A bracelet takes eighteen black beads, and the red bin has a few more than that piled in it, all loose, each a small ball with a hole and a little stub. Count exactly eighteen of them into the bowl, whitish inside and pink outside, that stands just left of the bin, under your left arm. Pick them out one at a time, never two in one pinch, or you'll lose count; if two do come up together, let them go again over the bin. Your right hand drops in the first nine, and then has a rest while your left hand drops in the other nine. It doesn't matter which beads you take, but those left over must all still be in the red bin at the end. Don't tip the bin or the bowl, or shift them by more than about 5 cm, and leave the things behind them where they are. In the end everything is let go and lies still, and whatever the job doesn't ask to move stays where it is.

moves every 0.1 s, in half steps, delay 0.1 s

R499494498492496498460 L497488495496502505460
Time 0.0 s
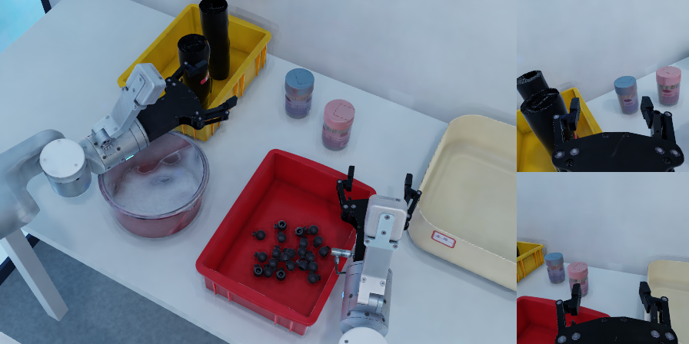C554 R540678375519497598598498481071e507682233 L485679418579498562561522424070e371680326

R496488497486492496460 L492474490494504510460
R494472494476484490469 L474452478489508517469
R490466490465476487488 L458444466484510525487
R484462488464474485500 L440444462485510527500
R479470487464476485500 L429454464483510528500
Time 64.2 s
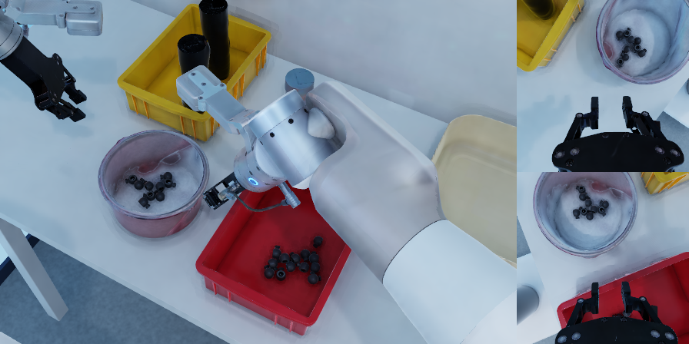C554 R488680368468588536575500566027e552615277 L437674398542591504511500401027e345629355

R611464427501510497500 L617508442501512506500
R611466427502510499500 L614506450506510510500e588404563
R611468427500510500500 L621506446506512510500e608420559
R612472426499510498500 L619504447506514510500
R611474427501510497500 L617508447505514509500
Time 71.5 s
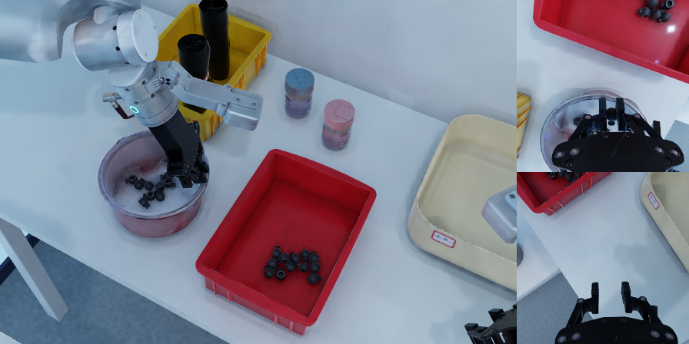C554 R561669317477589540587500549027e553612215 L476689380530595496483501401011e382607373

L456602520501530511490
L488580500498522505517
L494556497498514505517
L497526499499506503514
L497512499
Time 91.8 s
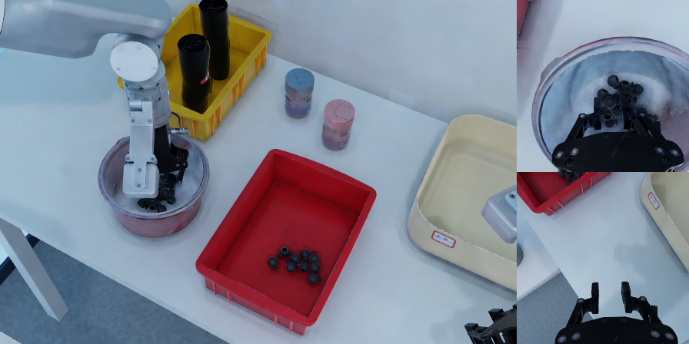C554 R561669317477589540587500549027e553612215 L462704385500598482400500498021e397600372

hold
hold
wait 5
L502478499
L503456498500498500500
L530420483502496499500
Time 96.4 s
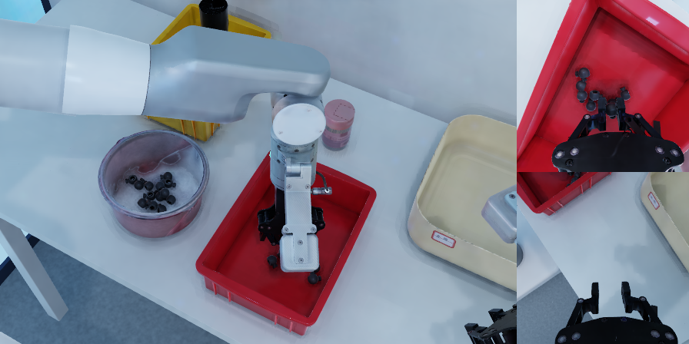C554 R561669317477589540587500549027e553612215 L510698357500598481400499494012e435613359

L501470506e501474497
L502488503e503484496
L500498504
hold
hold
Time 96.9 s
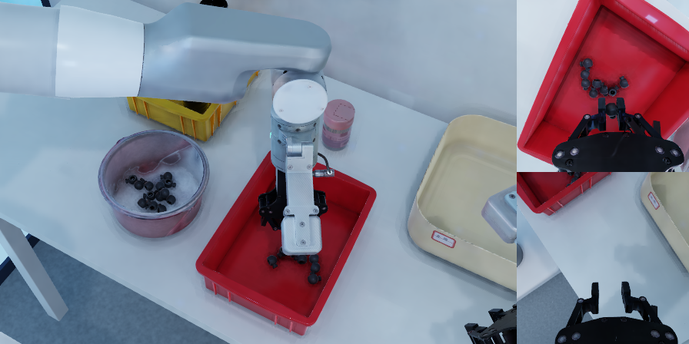C554 R561669317477589540587500549027e553612215 L511693358501598482400500494012e433607359

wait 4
L483498510500494500490
L464496518500486500490
L429482537500474500490
L405470551500464500490
L393464562500460500490
L391466558500460500490e387446526
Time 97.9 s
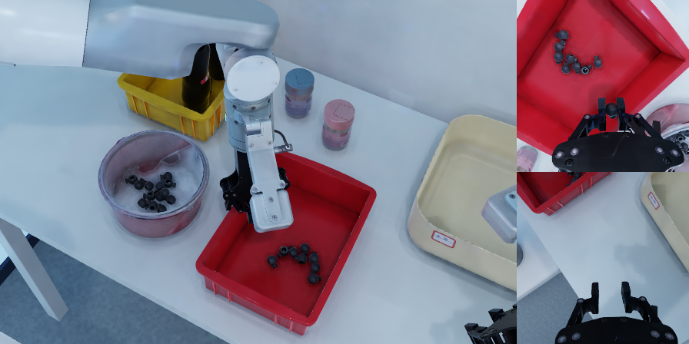C554 R561669317477589540587500549027e553612215 L496689365505598483404500473012e418602367

L390478557500460500490e390452516
L388486562501460502490
L401524553500458500490
L412558544500458500490
L442590519497462502490
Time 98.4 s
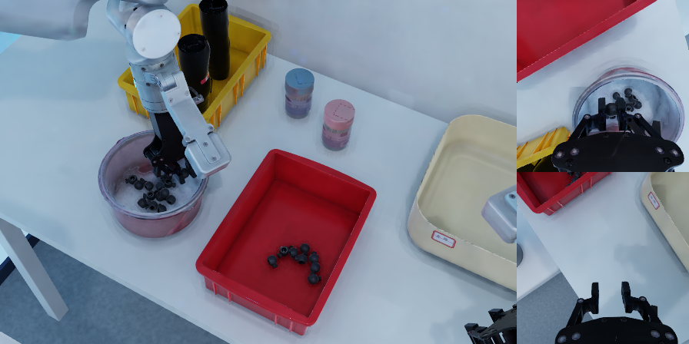C554 R561669317477589540587500549027e553612215 L469690381511599487422501438012e392597372

L471604505497464502490
L486582492497476502516
L492556490497486502516
L499526494498492501513
L500508496
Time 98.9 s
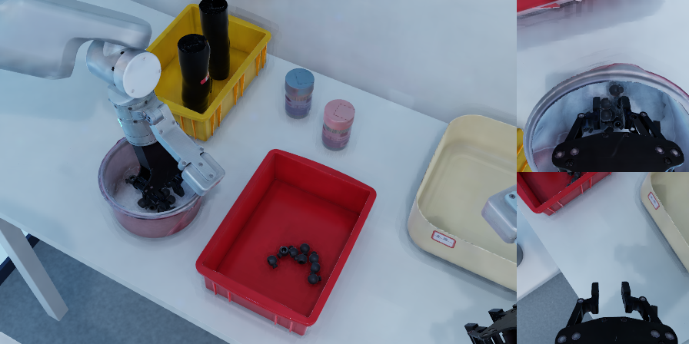C554 R561669317477589540587500549027e553612215 L465707382513599489436500423026e388605373

hold
hold
hold
hold
hold
hold
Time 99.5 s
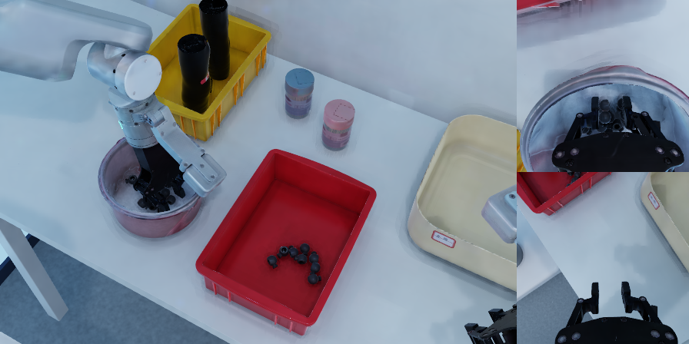C554 R561669317477589540587500549027e553612215 L465707382513599489436500423026e388605373

hold
L499480498499494498500
L501460497499488498500
L514420497500474500500
L527392492500464500500
L559396479503464496500
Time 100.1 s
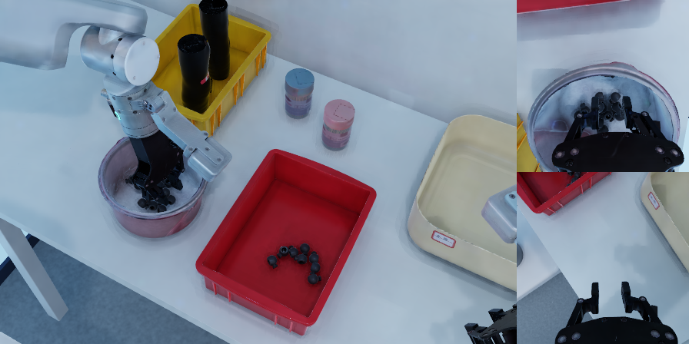C554 R561669317477589540587500549027e553612215 L466697380514598489449498414026e387602373

L581416469503464498500
L601464451502464499500
L611500448502464499500
L603540438497464499500
L600554445500464500500
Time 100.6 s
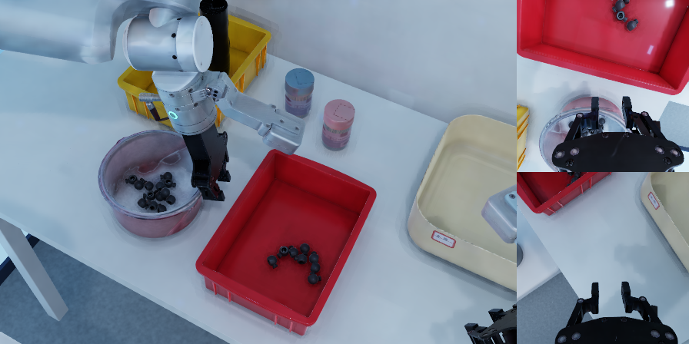C554 R561669317477589540587500549027e553612215 L489685370518598496482499402026e401604372

L588570456501462502500e603530475
L580584455499462503500e602528469
L548570471502474503500
L521548488504486503500
L507522501500494500500
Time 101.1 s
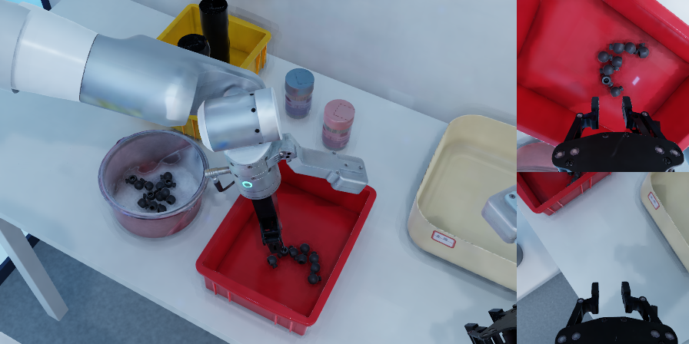C554 R561669317477589540587500549027e553612215 L507700360518598502512500401026e421609367

L499510503e507494496
L498502505e503488498
L500498509
L501498506
L500500504
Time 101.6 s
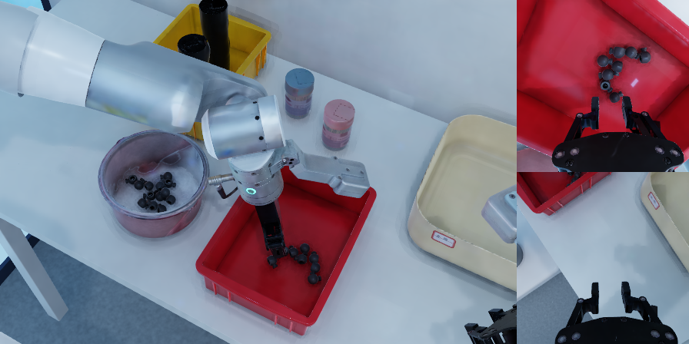C554 R561669317477589540587500549027e553612215 L507702360518598501512499401026e422610366

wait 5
L505520502503484501500
L508540502503468501500
L504548495498480501500
L503544496
L503532498
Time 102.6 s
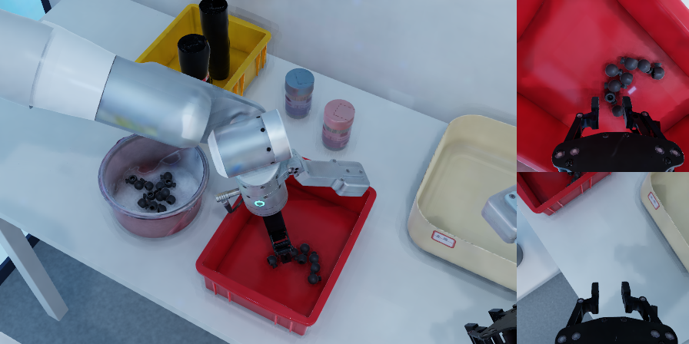C554 R561669317477589540587500549027e553612215 L509709362518598505526500403026e425613365

L502522495e500534500
L500512496500500500473e497526502
L499506494498500501473
L501502497498500501484
L501500497498500501486
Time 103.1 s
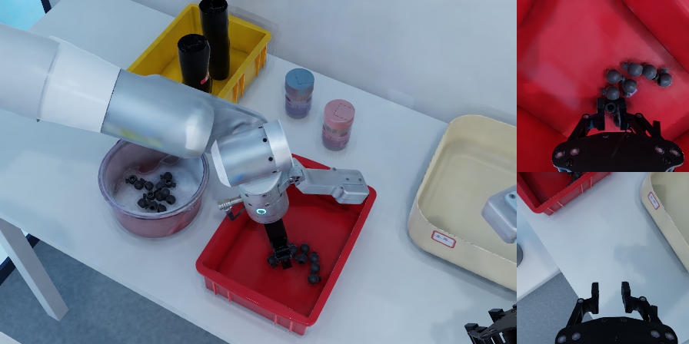C554 R561669317477589540587500549027e553612215 L509712362517598505526500403014e425617365

L500500496499500498486
L502500495499500498486
L496484497
L494466497
L490428499
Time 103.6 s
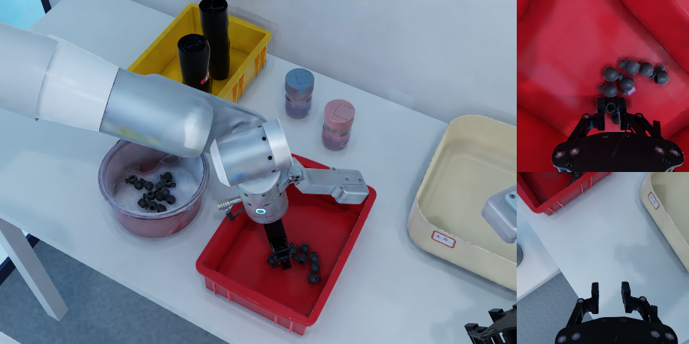C554 R561669317477589540587500549027e553612215 L508710361517598504526499404014e424616365

L486402499
L491414505
L494440506e484468504
L497470502e490488503
L500488500
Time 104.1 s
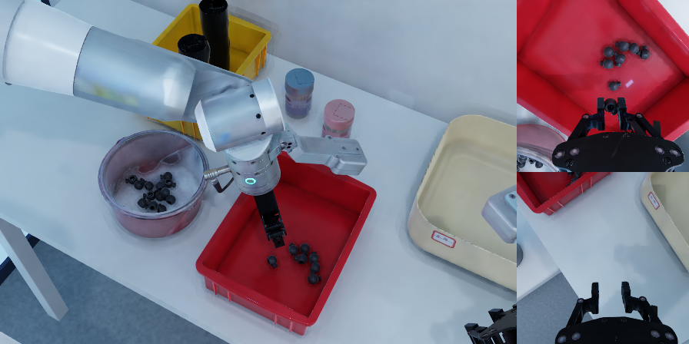C554 R561669317477589540587500549027e553612215 L506693360517598504526500404014e419606367

hold
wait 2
L482496512
L464492527
L431480552500502500490
L407468568500504500490
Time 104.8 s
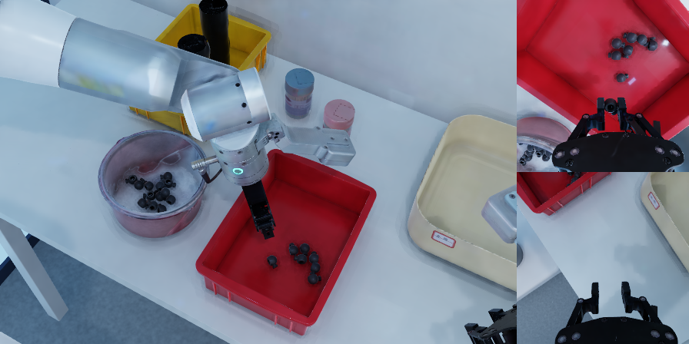C554 R561669317477589540587500549027e553612215 L500692364517598504525500403014e413605369

L395466579500502500490e392470519
L392470578499502498490e391472510
L392502581
L396532576500500500490
L426576543497502502490
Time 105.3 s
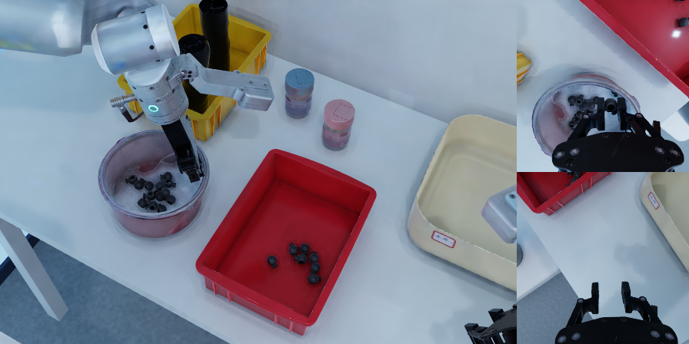C554 R561669317477589540587500549027e553612215 L475688383518598505521501402014e389603373

L454602523e480528502
L477588504497502502514e505506502
L483558503499502503513
L498522501500502500511
L497512499
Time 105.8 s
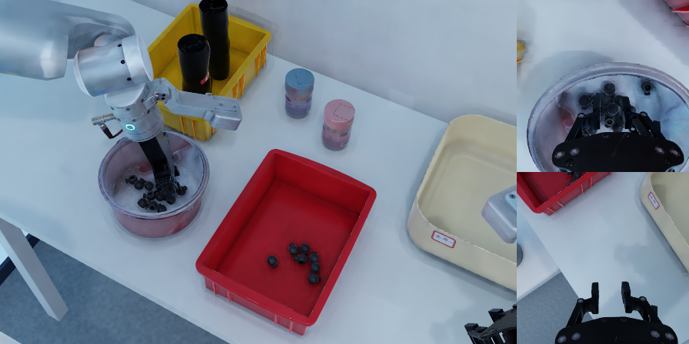C554 R561669317477589540587500549027e553612215 L466704388518598503519500402025e384609373

hold
hold
hold
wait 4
L499480498
L501460497
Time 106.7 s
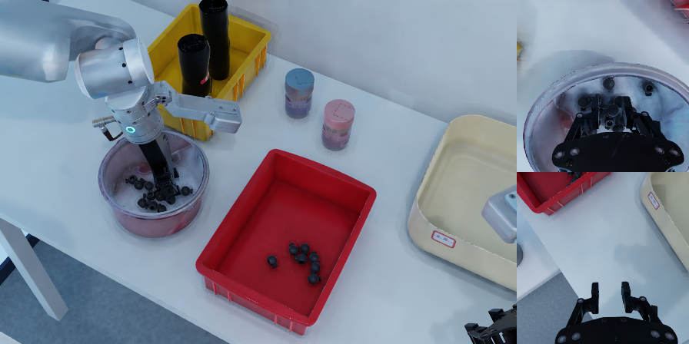C554 R561669317477589540587500549027e553612215 L466705388517598503519499402026e384608373

L521422488
L537398477502504499500e519426489
L565408457503506496500e550420486
L579430445506506499500
L587470431504508500500
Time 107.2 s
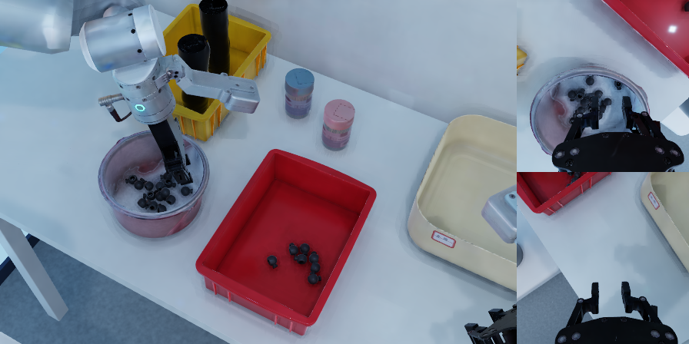C554 R561669317477589540587500549027e553612215 L477686379517598502518499402026e393597371

L595494424502506499500
L592522426500506500500e607482475
L588538428503506501500e607496470
L570556441504506503500
L560570444
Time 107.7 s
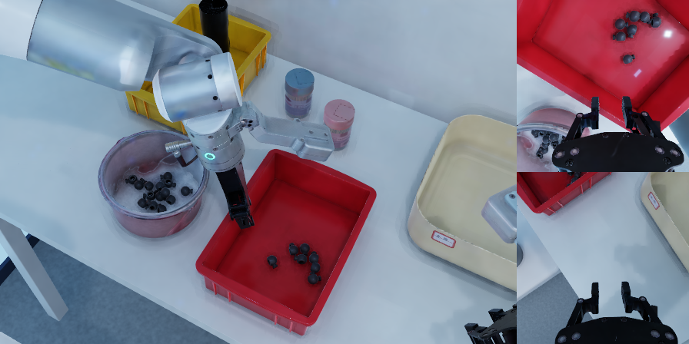C554 R561669317477589540587500549027e553612215 L497691363518598502515500401026e413593367

L533564465
L513546482
L503522496
L501508497e498516505
Le496512505
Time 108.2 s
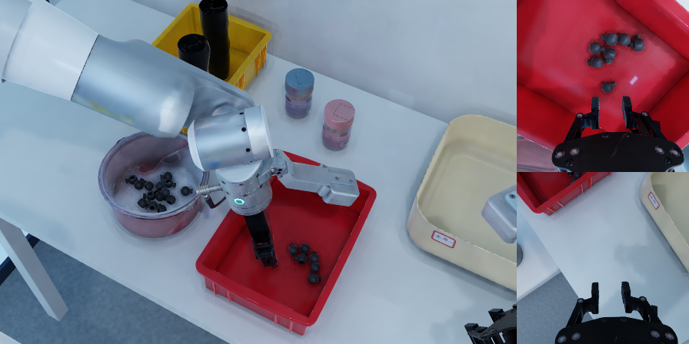C554 R561669317477589540587500549027e553612215 L503702357518598502513500401026e422601365

hold
hold
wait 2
L504518503
L506540503
L505548497
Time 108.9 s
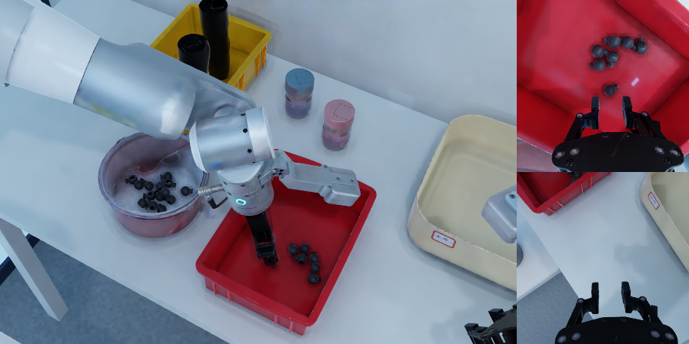C554 R561669317477589540587500549027e553612215 L505705358518598503513500401026e423604365

L503544494
L503532496e504536503
L501524497e499532503
L502512495497500499473
L501504497498502501473
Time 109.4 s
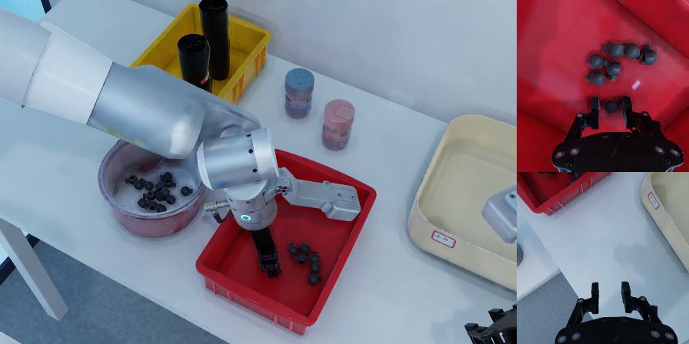C554 R561669317477589540587500549027e553612215 L505712358518598502513500401019e424610365

L501500497500502500482
L501500497500500500482
L500500496500500500482
L498482497
L494464497
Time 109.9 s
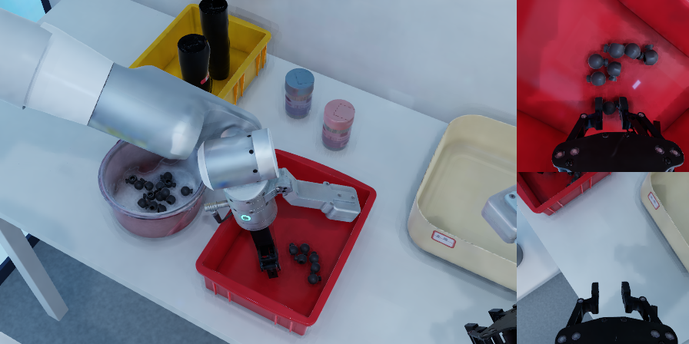C554 R561669317477589540587500549027e553612215 L505711357517598502513500401019e423609365

L489430501
L485404502
L491416505
L495440507
L495472503
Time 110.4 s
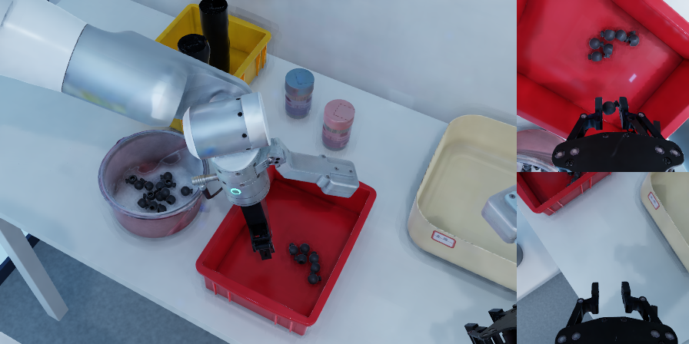C554 R561669317477589540587500549027e553612215 L502695357518598502513500401019e419600366

L499488503
hold
hold
L482494512500504500490
L466488526500506500490
L440474552500510500490
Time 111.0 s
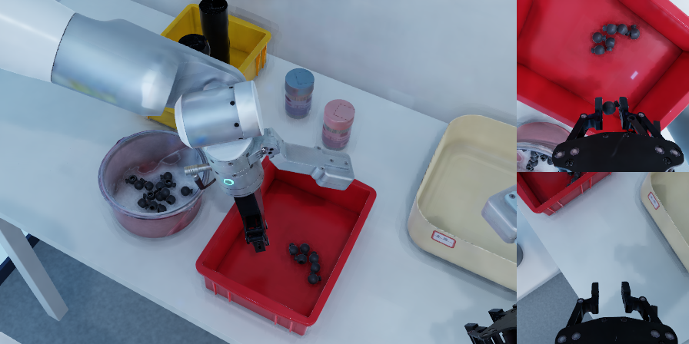C554 R561669317477589540587500549027e553612215 L500692358518598502510500401019e415598367

L419464568500516500490
L406468582499516498490e399474515
L403476581497516499490e405464502
L402506584501516502490
L410534577500516500490
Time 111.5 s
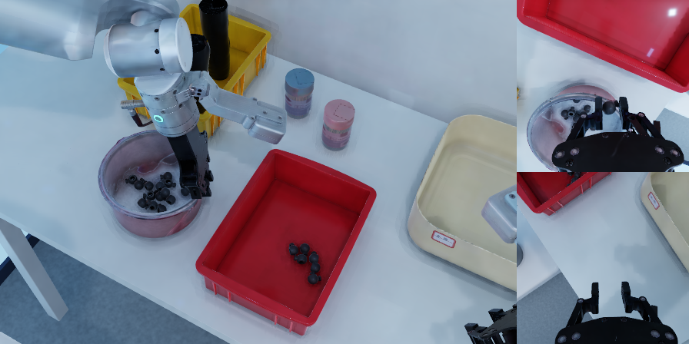C554 R561669317477589540587500549027e553612215 L479686376518598499493500400019e395594371

L430572550498514501490
L455594534500514500490
L475582509499510503514
L486558499497506504509
L499526498498504501506
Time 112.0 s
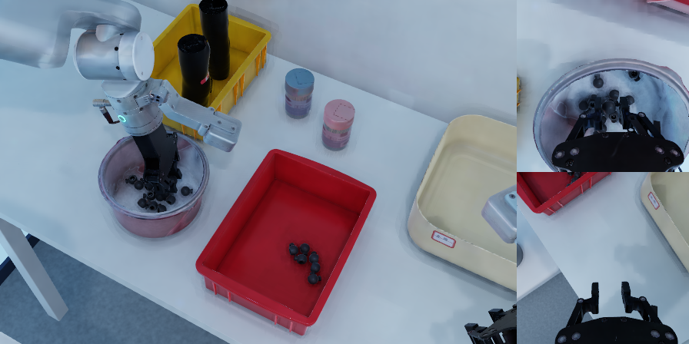C554 R561669317477589540587500549027e553612215 L467702386518598497481500402023e388598372

L496512500
L498504501
hold
hold
hold
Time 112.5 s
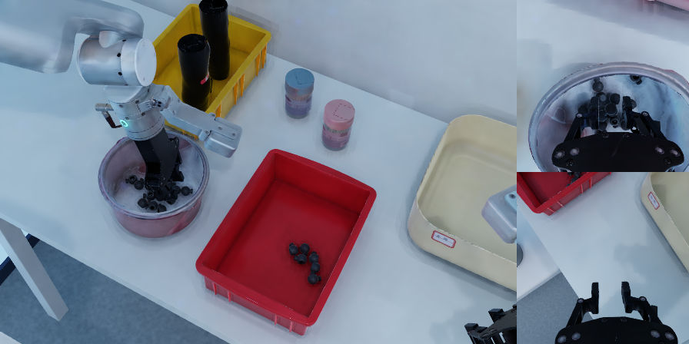C554 R561669317477589540587500549027e553612215 L467704386517598496480500402027e389599372

hold
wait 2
L502482499500502500500
L502462499500506500500
L519426494502512499500
L534404488502514499500
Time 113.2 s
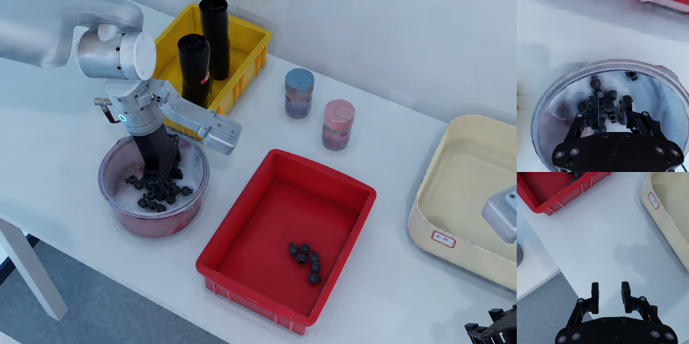C554 R561669317477589540587500549027e553612215 L467700385517598494477498403027e390597372

L568416474503516498500e535468490
L589442462503516498500e560486492
L602482448501518497500
L603510447500518500500
L600534445498518501500
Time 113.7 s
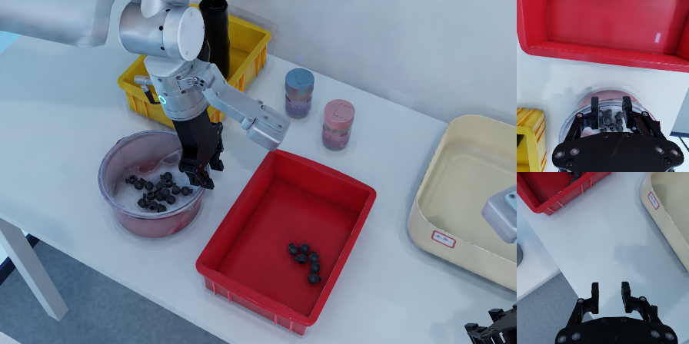C554 R561669317477589540587500549027e553612215 L485687377517598494464500407027e402592369

L596546447500516500500
L585556451500516500500
L576560456500516500500
L550548470498510501500e550554486
L528536480498506501500e527546494
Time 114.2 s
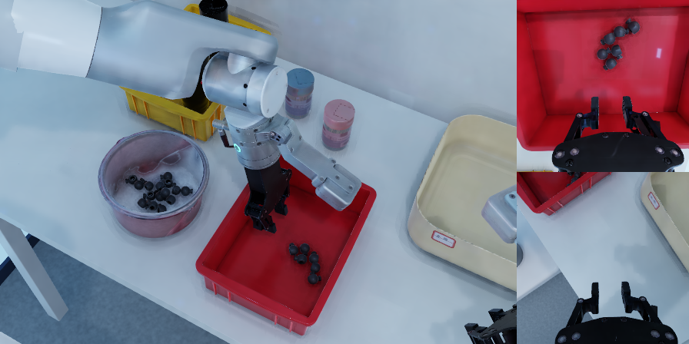C554 R561669317477589540587500549027e553612215 L506698366515598492451500413027e424601364

L514518488
L505506493
hold
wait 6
L503522498
L507544496
